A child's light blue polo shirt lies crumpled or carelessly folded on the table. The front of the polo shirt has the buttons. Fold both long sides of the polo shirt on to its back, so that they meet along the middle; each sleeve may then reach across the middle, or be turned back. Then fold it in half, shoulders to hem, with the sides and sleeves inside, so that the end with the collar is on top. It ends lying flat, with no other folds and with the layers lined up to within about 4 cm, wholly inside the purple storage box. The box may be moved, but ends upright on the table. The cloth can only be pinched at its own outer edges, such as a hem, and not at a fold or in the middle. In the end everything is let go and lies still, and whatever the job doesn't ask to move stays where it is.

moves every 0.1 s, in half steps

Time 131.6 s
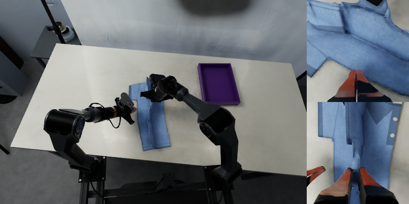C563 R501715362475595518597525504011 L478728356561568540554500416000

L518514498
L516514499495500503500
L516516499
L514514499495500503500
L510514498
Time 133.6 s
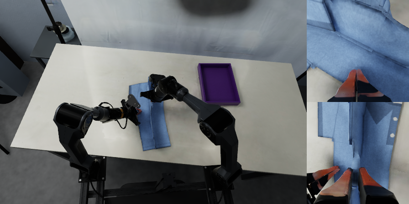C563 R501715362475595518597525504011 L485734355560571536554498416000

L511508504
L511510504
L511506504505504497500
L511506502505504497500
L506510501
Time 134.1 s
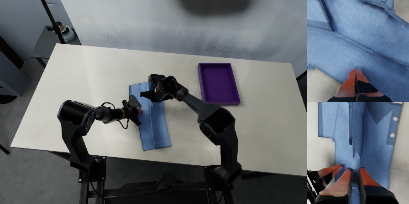C563 R501715362475595518597525504011 L487736356561570538554499416000

L504512499
L499512496
L499512494
L496512493
L496512493
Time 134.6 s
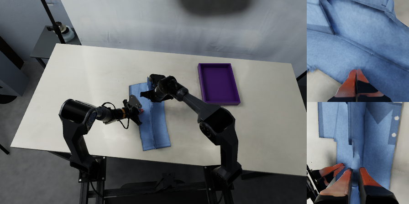C563 R501715362475595518597525504011 L488736357562569539554499416000

L496512493
L496512493
L494510493
L494510493
L494510493
L494510493
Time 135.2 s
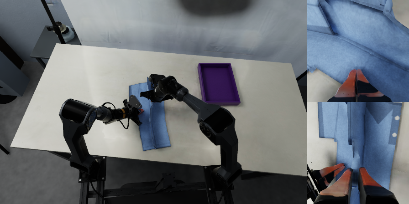C563 R501715362475595518597525504011 L488736357562568538553500415000

L494508493
L494508493
L495508495
L495508495
L497506495
L497506495
L497504497
L497504497
L497504497
L498504498
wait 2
L498508498
L498512498
L498510498
L496510499
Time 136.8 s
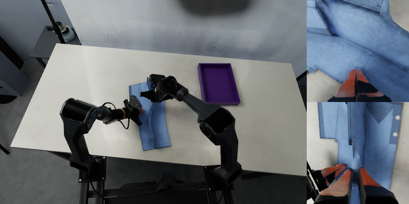C563 R501715362475595518597525504011 L489736357563568538552500414000

L494510499
L493510497
L493510497
L494510499
L494510499
L493510497
L493510497
L494510499
L494510499
L493510497
L493510497
L493510497
L493510497
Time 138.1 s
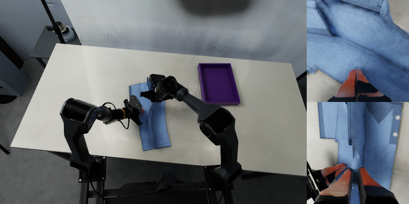C563 R501715362475595518597525504011 L489736357563567538552500415000

R515476503499500504490 L493510497
R529454504499500506490 L494510499
R546436504498500511490 L494510499
R556432504498502511490 L493510497
R564440502496500511490 L493510497
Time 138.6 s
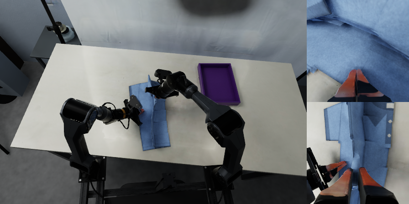C563 R507705363469593519595531504011 L489736357563567538552500415000

R568448502494500511490 L493510497
R574458500495498513490 L493510497
R578464499497498515490 L493510497
R580480499497498515490 L493510497
R582492499499498513490 L493510497
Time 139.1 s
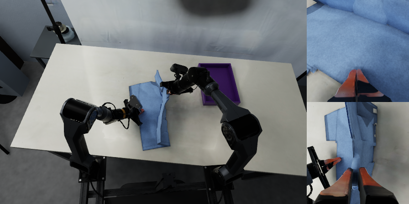C563 R522698364460590518591541503011 L489736357563567538552500415000

R580508499497498513490 L493510497
R578520499497498513491 L493510497
R572532501497498515490 L493510497
R567538500498498517490 L493510497
R543526501501498512490 L493510497
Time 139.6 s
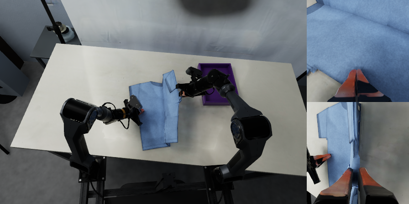C563 R537703364451586515587549503011 L489736357563567538552500415000

R536528504501500512491 L493510497
R530534506501500512490 L493510497
R532540505501502512491 L493510497
R524532505500502508491 L493510497
R517528504499502506491 L493510497
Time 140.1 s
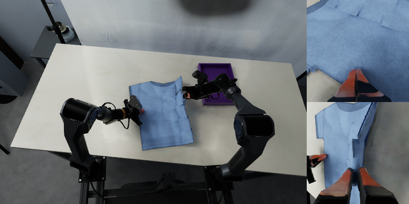C563 R542708364445582517583555503011 L489736357563567538552500415000

R513526503 L493510497
R513528501497500505491 L493510497
R513528501497500505491 L493510497
R511526502497502505491 L493510497
R511524502 L493510497
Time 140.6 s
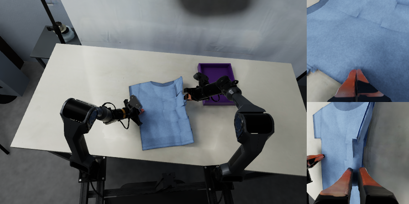C563 R544712364443581517582557504011 L489736357563567538552500415000

R511524502499502504490 L493510497
R511522502 L493510497
R508516500 L493510497
R506512501 L493510497
R504508499 L493510497
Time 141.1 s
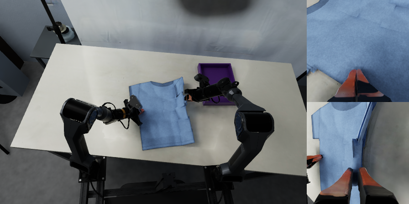C563 R545714364442580517581558504011 L489736357563567538552500415000

R504508499 L493510497
R504508499 L493510497
R504508501 L493510497
R502506500 L493510497
R502504500 L493510497
L493510497
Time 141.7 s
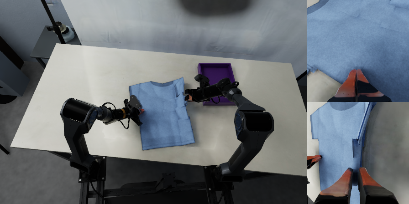C563 R545715365442580517581558503011 L489736357563567538552500415000

L493510497
L493510497
L493510497
L493510497
L493510497
L493510497
L493510497
R477496499498500490491 L493510497
R456490495497498478491 L493510497
R438484497500498473491 L493510497
R433476500504498472491 L493510497
R433472504506500480491 L493510497
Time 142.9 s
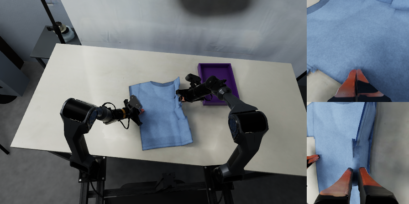C563 R536715363453587514588548502011 L489736357563567538552500415000

R433474504507502484491 L493510497
R433478502506502489491 L493510497
R431482503506502490491 L493510497
R454486504505500495491 L493510497
R458492503 L493510497
